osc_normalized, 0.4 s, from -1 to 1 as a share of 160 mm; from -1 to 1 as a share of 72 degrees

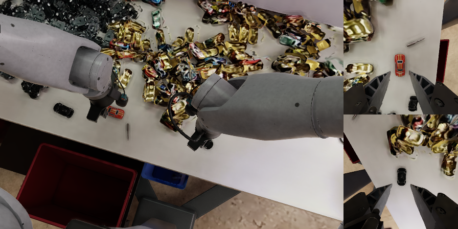R 318 -50 76, 0 0 -100, 92 -40 0, 41. L 326 241 49, 1 0 -100, -100 5 -1, 41. Camera 117 -14 842, 29 8 -95, 28 -96 0

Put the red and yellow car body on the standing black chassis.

[0.000, 0.000, 0.000, 0.000, 0.000, 0.000, -0.07, 0.005, 0.001, -0.172, 0.000, 0.000, 0.000, -0.06]
